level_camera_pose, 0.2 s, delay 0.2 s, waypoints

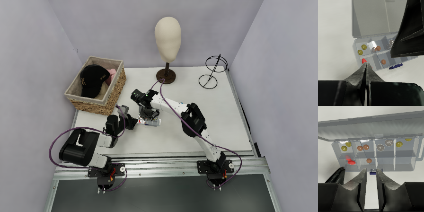R -79 893 460, -4 97 23, 95 10 -28, 16. L -145 905 456, 57 32 76, 81 -36 -46, 0. Camera 945, 0 85 53, 100 0 0
R480723365496597523595510472016 L464726364557532576581464454000

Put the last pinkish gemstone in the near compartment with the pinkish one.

R513714371497598519599506485024 L463730361557538573581461457000
